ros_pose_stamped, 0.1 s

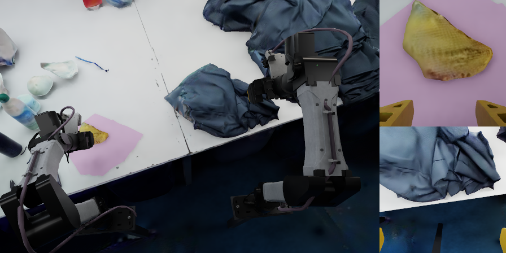R 289 -298 302, 44 5 -90, 11 -99 0, 90. L 287 365 95, 48 1 -88, 5 -100 1, 47. Camera -117 -21 890, 47 -3 -88, -9 -100 -1
right_pose: {position: {x: 0.2895, y: -0.2980, z: 0.3015}, orientation: {x: -0.973, y: -0.054, z: -0.226, w: 0.012}}
right_gripper: {position: 0.0903}
left_pose: {position: {x: 0.2866, y: 0.3646, z: 0.0945}, orientation: {x: -0.968, y: -0.024, z: -0.248, w: 0.002}}
left_gripper: {position: 0.0469}

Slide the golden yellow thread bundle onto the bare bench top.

right_pose: {position: {x: 0.3104, y: -0.2650, z: 0.2901}, orientation: {x: -0.965, y: -0.122, z: -0.228, w: 0.031}}
right_gripper: {position: 0.0851}
left_pose: {position: {x: 0.2842, y: 0.3637, z: 0.0551}, orientation: {x: -0.972, y: -0.027, z: -0.233, w: 0.003}}
